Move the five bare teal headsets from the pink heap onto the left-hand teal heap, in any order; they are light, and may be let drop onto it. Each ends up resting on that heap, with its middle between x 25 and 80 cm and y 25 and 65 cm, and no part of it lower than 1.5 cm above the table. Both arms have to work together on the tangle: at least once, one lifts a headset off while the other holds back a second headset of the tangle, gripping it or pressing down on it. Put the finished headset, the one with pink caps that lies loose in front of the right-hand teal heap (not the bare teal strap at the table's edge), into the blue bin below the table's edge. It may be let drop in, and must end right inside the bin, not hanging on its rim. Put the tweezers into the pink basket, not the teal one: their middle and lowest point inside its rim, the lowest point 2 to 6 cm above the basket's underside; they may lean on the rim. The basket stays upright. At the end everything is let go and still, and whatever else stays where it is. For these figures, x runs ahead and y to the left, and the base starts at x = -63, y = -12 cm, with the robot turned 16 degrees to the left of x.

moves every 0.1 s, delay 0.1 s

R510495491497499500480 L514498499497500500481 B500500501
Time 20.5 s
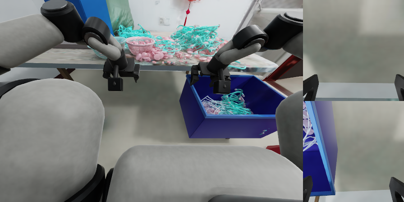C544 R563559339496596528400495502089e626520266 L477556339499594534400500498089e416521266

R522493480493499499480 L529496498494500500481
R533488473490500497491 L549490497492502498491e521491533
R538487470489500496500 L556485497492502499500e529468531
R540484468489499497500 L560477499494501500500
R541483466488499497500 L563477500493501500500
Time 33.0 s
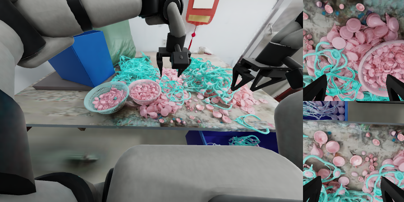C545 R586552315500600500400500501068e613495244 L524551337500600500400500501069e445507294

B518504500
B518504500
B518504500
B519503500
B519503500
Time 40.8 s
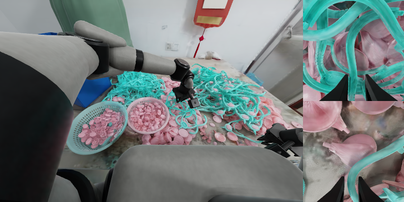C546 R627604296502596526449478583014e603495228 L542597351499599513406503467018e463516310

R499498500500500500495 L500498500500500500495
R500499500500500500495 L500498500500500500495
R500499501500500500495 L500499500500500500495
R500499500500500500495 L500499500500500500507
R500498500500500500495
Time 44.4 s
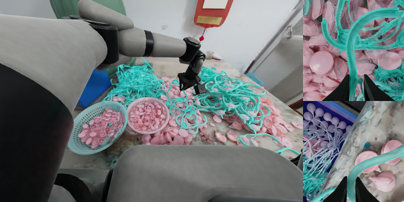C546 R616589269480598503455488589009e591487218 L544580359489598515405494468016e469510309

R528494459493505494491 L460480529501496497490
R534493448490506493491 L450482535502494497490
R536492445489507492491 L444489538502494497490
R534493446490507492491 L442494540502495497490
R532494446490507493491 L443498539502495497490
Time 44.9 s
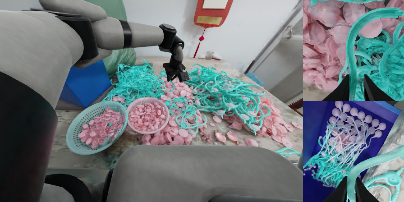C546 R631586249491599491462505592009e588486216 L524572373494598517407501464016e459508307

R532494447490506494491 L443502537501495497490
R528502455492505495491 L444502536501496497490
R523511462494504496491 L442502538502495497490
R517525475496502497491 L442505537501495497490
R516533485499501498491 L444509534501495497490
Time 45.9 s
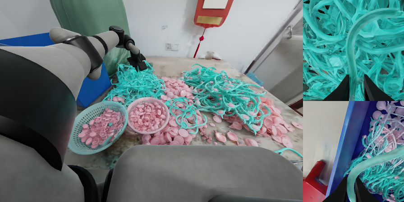C546 R649607218498597474473524593009e599496221 L476577405503597523413514452016e456519312

R502504500500499499525 L499506499500500500519e495506500
R502500500500500499519 L498502499500500501514
R502499499 L495502500
R501499499 L497501501
L498501500
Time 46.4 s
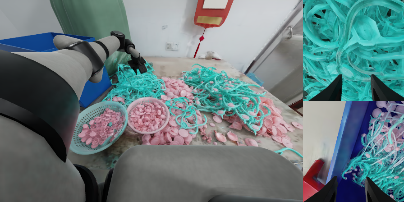C546 R650610219499597474473524593032e601497223 L477581405504597522413514453033e455522312

R501499499
L498500500
hold
hold
hold
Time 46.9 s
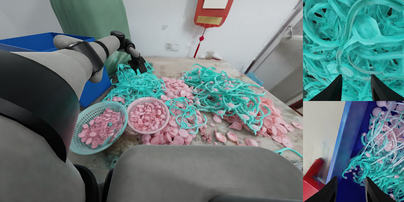C546 R651610219499597474473524593032e601497223 L477581405504597522413514452033e455521312

hold
R500483500502502500500 L502487498499499500500
R500468500503503499500 L505474495
R502460508504504499500 L517470484499496500500
R500462516505505500500 L525471474498493500500
R504470538506506500500 L534480462497491501500
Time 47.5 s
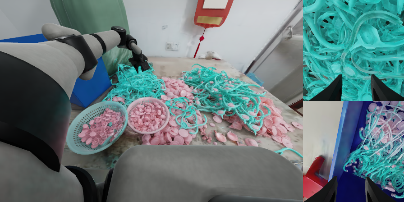C546 R652597222501598481478519596032e596493219 L481575400503598519416513447033e453516309

R505480550505506500500 L539488456496489501500
R505487557505505501500 L543493451495490501500e488481484
R505490557505505501500 L542494452495489501500e495484489
R507490559505505500500 L542495451495489500500
R507490563505505500500 L543496451495489501500
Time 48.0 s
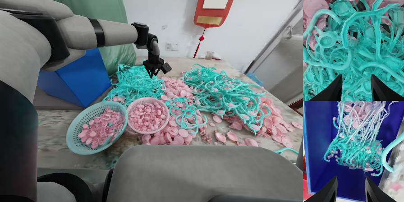C546 R657587250500600493489507599032e598490224 L504571377500599511428508431033e448506301

R507494559505504500500 L543494454495490501500
R505498553504504500500 L543495456495491501500
R503508533502503501500 L546497452494491500500
R501516519 L547498449494490500500
R499521507 L546500452495491501500
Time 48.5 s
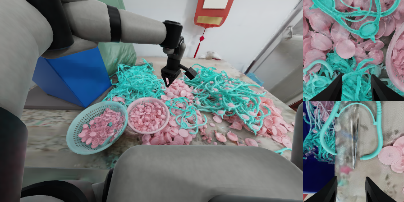C546 R660586276501600501496499600032e603492232 L525570354498600501445500417033e455500301

R499520502 L544501457496493500500
R500512498 L532509469498496499500
R500504499 L520517480499498500500
L508520490
L501521495
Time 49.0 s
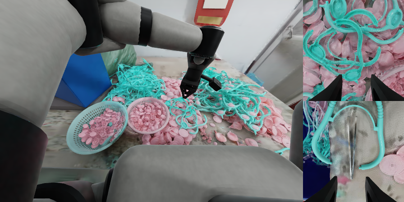C546 R659593276500600500496500600032e606494235 L541574337498600497453496412033e467500304

L500512498
L500503499
L500499501
L501499501e498503502
hold
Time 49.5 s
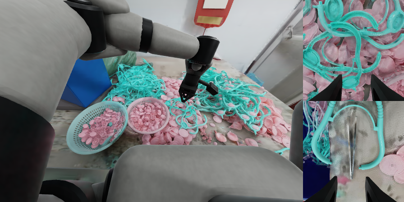C546 R659593276500600500496500600032e606494235 L541579337497600495454495411033e467503305

hold
hold
hold
R499514499501501500500 L500514498
R498530499 L499530496
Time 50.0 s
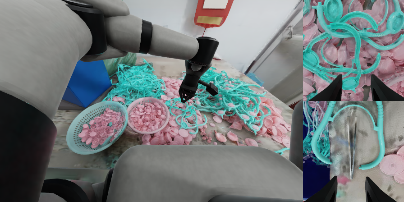C546 R660594277500600501496499600032e606495236 L541579337498600495454495411033e467505306

R495538498 L499540494
R496534501 L500538494
R498522501 L501525498
R499514498 L500515499
R500507500 L500508502
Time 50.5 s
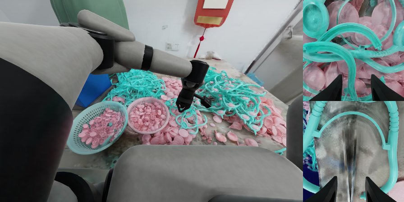C546 R658609277499600501497499600032e610500241 L541595334498600494453493412033e467513310

R501505498 L500506503
R499503499500500500467 L500504503501500500467
R500500499500500499467 L500502503501500500467
R500499499500500499482 L499501502501500500482
R501499498499500500491 L499501502501500500494
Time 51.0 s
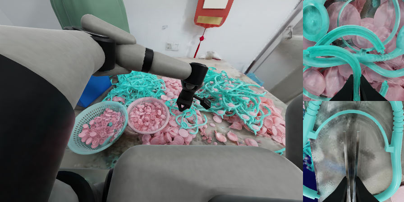C546 R659610277500600502497498600009e610501242 L541597334498600494453494412007e467514310

R500499498499500500491 L499501502501500500494
R498499499500500500491 L499501502501500500494
L499501502
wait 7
R500489500 L499499499501501499494
R500479500 L499498498
R502460501 L500496497502502498494
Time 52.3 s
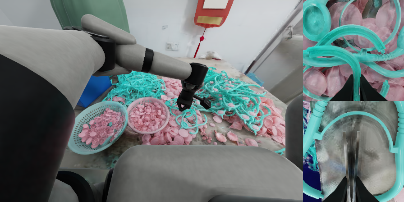C546 R659610275500600500497500600009e609499241 L541597334498600496452495412007e467514310

R503443505 L500495495502503497494
R503442506 L500494495503503497494
R502450502 L500494496503503497494
R500472502 L501493496502503498494
R499488503 L501492496502503498494
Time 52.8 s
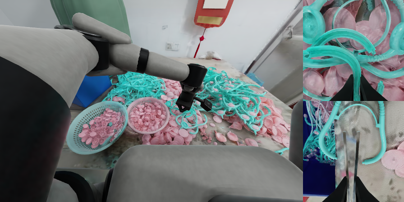C546 R660588275501600500498500600009e603492234 L541596332502600499449501414007e464513309

R498497502 L501483497502502499494
R498497502 L501475499
R499497502 L501466501
R499497502 L500463500
R499497502 L500476498
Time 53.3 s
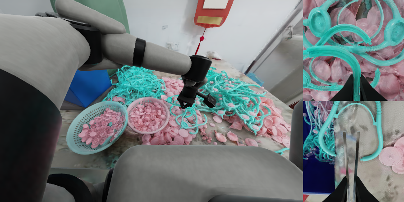C546 R660586275501600500497500600009e603491233 L541586332504600502447504415007e462509307

R500497502 L500490497
R500498501 L500498495
R500498501 L500498495
R500498501 L500498496
L500498496
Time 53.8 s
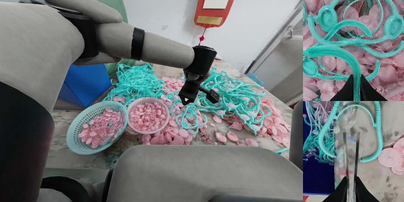C546 R659586275501600500497500600009e603491233 L541582332504600504447505415007e462506306

R500498501 L500498497
L500498498
hold
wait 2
R485493505500498500491 L488493507500503499494
R469488509501497501491 L476486514500506499494
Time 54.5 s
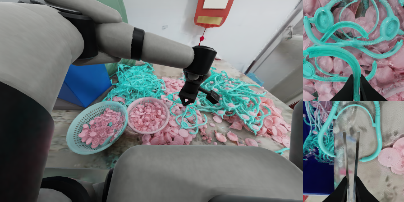C546 R658586276500600500496500600009e602490232 L541582331504600501445503416007e460505305

R457482514502497500491 L459483527501507500494
R454478513501497499491 L450482535502509501494
R445479517502495500491 L443487538502509501494
R441483517502495500491 L440493541502509500494
R436489518502495500491 L437497541502509500494
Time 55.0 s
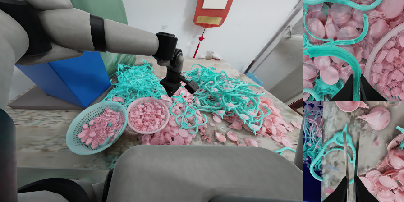C546 R632578284498600502487497599009e592485222 L521575342505600499430503429007e444502296

R436493518502495500491 L437500539501509500494
R438497517501495500491 L438499538501510501494e477515493
R441498518501496500491 L439499538501510501494e482517498
R438499519501495501491e520532476 L438503536500510500494
R435500519502494501491e541562473 L437504535500510501494
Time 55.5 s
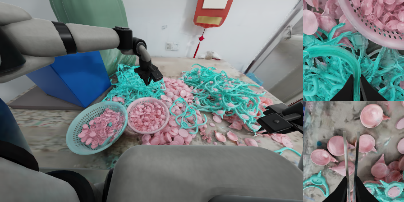C546 R598576294496600504478495597009e587485216 L491573362505600500416505446007e433508292

R427497527504492500491e549563493 L440505534500510501494
R423493532505490499491e545542524 L446507532500511501494
R424493529504490499491e536514548 L459516525499511501494
R432494525504490498491 L470523519499510500494
R434497523503492499491 L483525512499509500494
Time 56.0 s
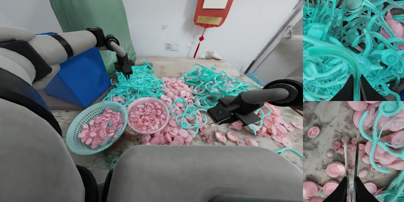C546 R564577304494600506469492595009e604503222 L462576378505600501407505463007e433517298

R429501520501492501491 L489524507499506500494e518507515
R428501521502491500491 L497514503499503500528e515498509
R428505517501492500491 L501502502500501500528
R430506514500492501491e465489584 L504493504502501500521
R434504517501493501491e457492572 L501496503
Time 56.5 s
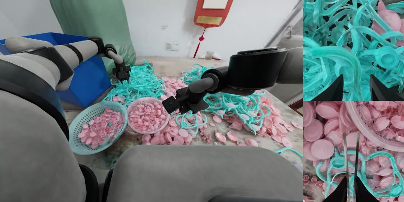C546 R529576315491599509457488590009e601496265 L457585380505600498405504469032e439521304

R441508518502494500491 L501498502e506493502
R441513517502494501491 L501498502e507492502
R456528509499497500491 L500497502
R465535506 L500498501
R478534504
